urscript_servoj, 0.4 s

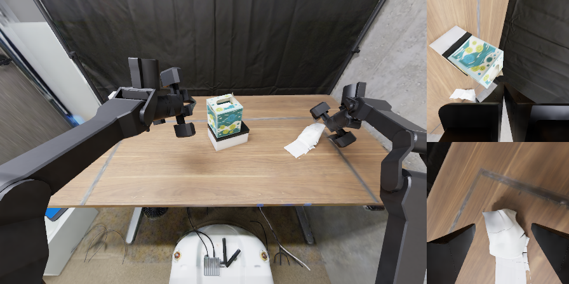R joints -18 139 125 -41 -1 45, 581 -439 92, 56 -17 -81, -76 -49 -42, 78. L joints -10 102 89 -12 20 -106, 519 101 275, 78 -48 -40, 54 17 83, 0. Camera 85 40 545, 69 0 -72, -2 -100 -1
servoj([-0.3179, 2.4258, 2.1881, -0.7114, -0.0109, 0.7887]) # right
rq_move(23) # right
servoj([-0.1680, 1.7824, 1.5479, -0.2084, 0.3510, -1.8534]) # left
rq_move(255) # left

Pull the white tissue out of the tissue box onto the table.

servoj([-0.3174, 2.2526, 2.1394, -0.8288, -0.0119, 0.7890]) # right
